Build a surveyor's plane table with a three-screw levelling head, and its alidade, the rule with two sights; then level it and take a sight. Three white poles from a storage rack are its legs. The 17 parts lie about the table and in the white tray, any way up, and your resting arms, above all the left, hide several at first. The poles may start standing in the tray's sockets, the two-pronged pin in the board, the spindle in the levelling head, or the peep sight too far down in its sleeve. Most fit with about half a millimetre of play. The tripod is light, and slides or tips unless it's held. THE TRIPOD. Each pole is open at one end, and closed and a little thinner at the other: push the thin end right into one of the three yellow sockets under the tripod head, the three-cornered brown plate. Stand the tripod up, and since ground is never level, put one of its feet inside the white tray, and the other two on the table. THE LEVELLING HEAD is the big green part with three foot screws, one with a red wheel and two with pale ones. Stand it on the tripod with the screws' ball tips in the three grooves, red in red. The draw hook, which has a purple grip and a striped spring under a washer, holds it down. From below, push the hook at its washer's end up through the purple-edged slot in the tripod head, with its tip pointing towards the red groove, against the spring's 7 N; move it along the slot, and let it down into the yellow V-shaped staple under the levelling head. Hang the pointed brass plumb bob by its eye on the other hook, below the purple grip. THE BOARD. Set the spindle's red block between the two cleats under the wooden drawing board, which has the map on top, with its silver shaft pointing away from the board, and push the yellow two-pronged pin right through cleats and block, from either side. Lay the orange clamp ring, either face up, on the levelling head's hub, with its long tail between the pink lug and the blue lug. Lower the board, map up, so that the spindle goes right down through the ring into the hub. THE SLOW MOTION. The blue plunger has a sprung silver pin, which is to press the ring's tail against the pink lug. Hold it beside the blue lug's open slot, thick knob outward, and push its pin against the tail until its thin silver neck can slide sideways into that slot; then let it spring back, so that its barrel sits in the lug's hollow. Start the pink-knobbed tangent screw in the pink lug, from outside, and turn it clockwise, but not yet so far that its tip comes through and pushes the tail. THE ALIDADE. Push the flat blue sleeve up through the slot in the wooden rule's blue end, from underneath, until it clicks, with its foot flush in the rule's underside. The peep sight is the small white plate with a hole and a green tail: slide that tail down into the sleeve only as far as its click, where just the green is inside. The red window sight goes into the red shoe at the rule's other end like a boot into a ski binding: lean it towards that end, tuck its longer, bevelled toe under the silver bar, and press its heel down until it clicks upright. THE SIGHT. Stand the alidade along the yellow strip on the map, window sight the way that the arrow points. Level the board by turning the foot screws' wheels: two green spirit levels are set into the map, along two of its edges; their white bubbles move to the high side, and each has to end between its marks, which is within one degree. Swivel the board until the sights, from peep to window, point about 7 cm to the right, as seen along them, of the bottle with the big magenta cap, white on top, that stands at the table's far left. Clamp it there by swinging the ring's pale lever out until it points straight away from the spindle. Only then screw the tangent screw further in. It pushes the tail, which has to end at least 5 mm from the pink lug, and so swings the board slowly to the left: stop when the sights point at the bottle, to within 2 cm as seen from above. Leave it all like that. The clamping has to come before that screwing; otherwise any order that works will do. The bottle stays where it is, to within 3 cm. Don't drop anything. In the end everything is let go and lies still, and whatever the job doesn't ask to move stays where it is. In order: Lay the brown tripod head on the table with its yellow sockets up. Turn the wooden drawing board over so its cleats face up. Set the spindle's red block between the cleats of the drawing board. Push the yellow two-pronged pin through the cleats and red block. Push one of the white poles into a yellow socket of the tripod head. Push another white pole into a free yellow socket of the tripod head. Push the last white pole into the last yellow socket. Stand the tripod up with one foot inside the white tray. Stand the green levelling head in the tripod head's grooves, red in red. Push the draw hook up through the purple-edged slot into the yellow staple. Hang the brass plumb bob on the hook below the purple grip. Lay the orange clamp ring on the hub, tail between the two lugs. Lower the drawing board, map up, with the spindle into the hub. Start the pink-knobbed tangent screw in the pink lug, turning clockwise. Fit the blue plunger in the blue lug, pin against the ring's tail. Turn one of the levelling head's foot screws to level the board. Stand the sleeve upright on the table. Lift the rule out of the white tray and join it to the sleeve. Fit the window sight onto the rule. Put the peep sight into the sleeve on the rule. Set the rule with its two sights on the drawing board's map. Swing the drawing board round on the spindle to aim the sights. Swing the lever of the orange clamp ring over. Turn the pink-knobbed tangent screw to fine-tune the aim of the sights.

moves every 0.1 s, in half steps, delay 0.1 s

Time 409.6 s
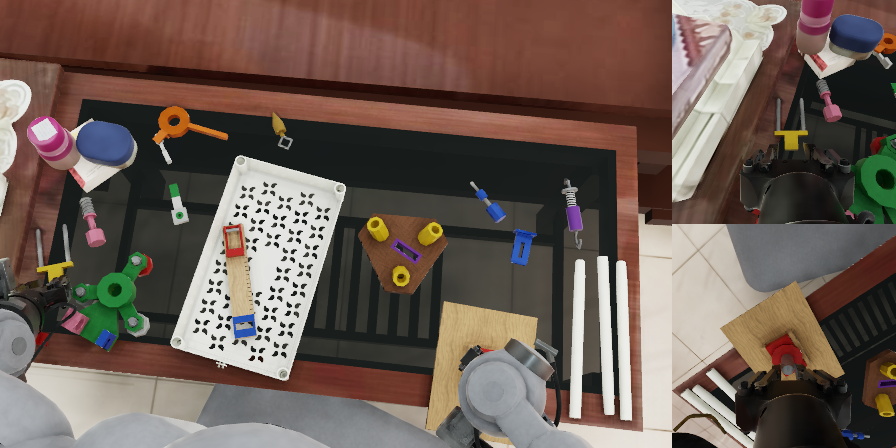C573 R556783280515597519424499565020e593687193 L386793317491587548598500520038e359644278

L500510506
L499506504
hold
hold
hold
